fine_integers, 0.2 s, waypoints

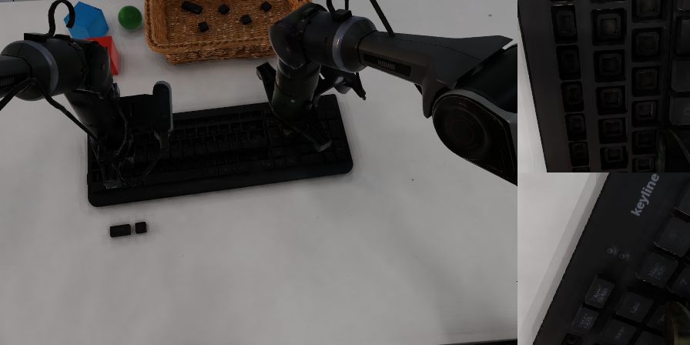R 394 -67 34, 1 0 -100, -89 -45 -1, 3. L 371 197 37, -1 0 -100, -100 -5 1, 14. Camera 7 26 684, 44 -5 -90, -11 -99 0
39392,-6662,3400,-26705,16392,-128,322,37134,19688,3692,22671,-21660,-166,1355

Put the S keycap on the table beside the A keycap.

39390,-6790,500,-26660,16341,-95,347,37027,19683,5893,22671,-21659,-364,0
